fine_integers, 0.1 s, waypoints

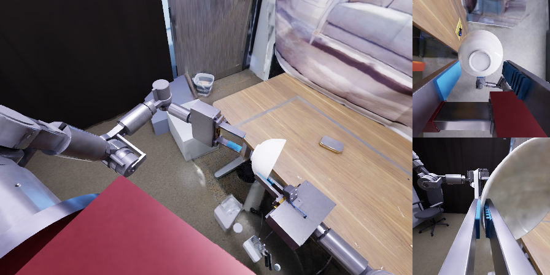R 335 60 262, 30 95 -1, 95 -30 -1, 5. L 403 167 266, 0 -100 0, 0 0 100, 62. Base. Head 34 52. Camera 45 43 744, 52 35 -78, 56 -83 0
33501,5989,26171,-14428,-10489,-14228,535,40349,16665,26558,15742,36,-7,6211,0,0,0,5978,9000

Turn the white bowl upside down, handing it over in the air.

33498,5985,26103,-14438,-10494,-14212,0,40330,16662,26485,15746,54,-20,6100,-216,-536,-300,5949,9000
